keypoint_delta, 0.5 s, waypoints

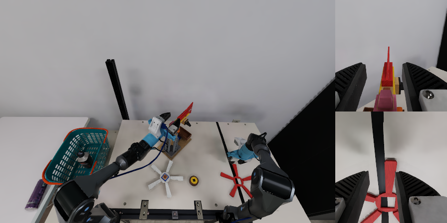R 437 794 362, -1 100 3, 100 1 -4, 37. L 46 528 473, 63 -6 77, 77 1 -63, 47. Camera 853, 2 71 70, 100 -3 0

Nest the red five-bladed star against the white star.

R512496496497501499505500493 L500500500
